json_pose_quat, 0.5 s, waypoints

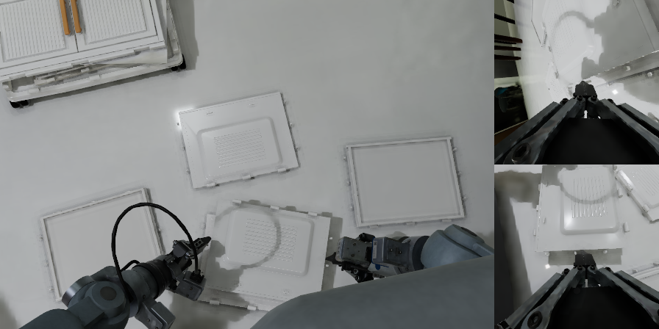R 184 -124 53, 19 51 -84, 94 -35 0, 0. L 270 106 56, 38 -62 -68, -47 50 -72, 0. Camera 107 59 1182, 26 -5 -96, -20 -98 0
{"right": {"position": [0.184, -0.124, 0.053], "rotation": [0.162, -0.788, -0.547, -0.231], "gripper": 0.000}, "left": {"position": [0.270, 0.106, 0.056], "rotation": [0.080, -0.310, 0.864, -0.389], "gripper": 0.000}}

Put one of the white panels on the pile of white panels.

{"right": {"position": [0.175, -0.088, 0.049], "rotation": [0.169, -0.781, -0.553, -0.237]}, "left": {"position": [0.251, 0.129, 0.047], "rotation": [0.076, -0.313, 0.860, -0.395]}}
